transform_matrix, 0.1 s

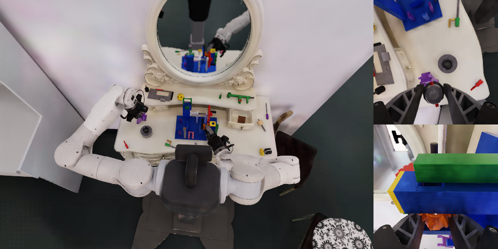R 395 -70 89, 86 50 3, 3 2 -100, 30. L 387 290 230, 19 -10 -98, -94 29 -21, 31. Camera -199 12 1242, 47 2 -88, 6 -100 1
right matrix: 0.504 0.029 0.863 0.395 -0.864 0.017 0.504 -0.070 0.000 -0.999 0.034 0.089; gripper: 0.030
left matrix: -0.302 -0.935 0.187 0.387 -0.953 0.287 -0.102 0.290 0.042 -0.208 -0.977 0.230; gripper: 0.031

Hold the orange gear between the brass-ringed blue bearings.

right matrix: 0.504 0.066 0.861 0.393 -0.864 0.023 0.503 -0.069 0.013 -0.998 0.068 0.091; gripper: 0.000
left matrix: -0.302 -0.935 0.187 0.387 -0.952 0.287 -0.102 0.290 0.041 -0.209 -0.977 0.230; gripper: 0.000
